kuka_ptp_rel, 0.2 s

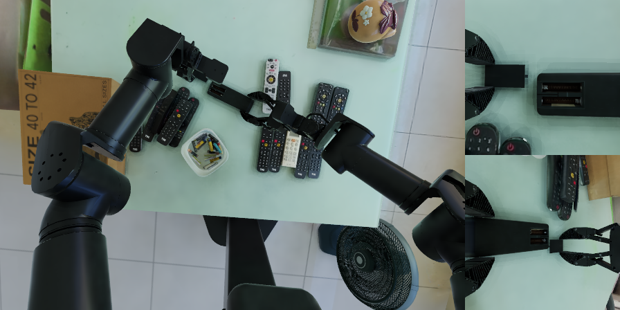R joints -42 -25 92 -64 -42 -6 11, 405 66 22, 28 77 -57, 94 -34 0, 51. L joints -50 27 -69 -47 -30 0 -62, 499 259 15, 1 0 -100, -94 34 -1, 29. Camera 330 112 788, -13 -2 -99, 10 -100 0

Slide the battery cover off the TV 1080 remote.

R: GRIP(9.8)
L: PTP_REL {A1 0.33, A2 0.56, A3 0.08, A4 -1.16, A5 0.02, A6 0.54, A7 0.21}
L: GRIP(42.4)
